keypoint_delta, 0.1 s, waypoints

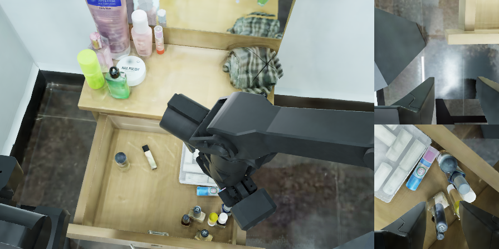R 63 674 206, 1 100 0, 52 0 -85, 26. L -248 584 113, 1 99 14, 99 1 -13, 32. Camera 684, 0 90 43, 100 0 0

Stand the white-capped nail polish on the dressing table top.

R496540446508497523514502517 L500500501503500498494500498
